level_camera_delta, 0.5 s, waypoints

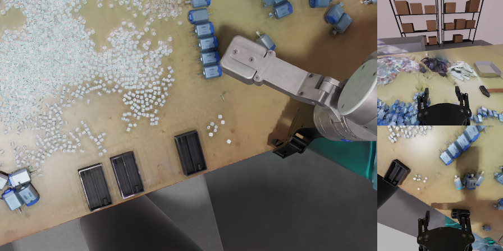R 355 635 -50, 14 98 -11, 52 2 86, 69. L -196 440 175, -15 26 95, 99 1 15, 70. Camera 694, 30 95 -8, 95 -30 0

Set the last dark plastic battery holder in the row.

R571505526501520497501
